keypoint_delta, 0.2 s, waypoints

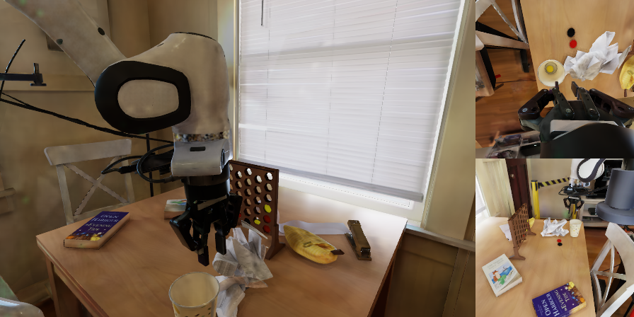R -43 272 407, 4 100 3, 70 -6 71, 37. Camera 446, 0 24 97, 100 -1 0

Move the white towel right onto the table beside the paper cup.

R464496473505503507511495513
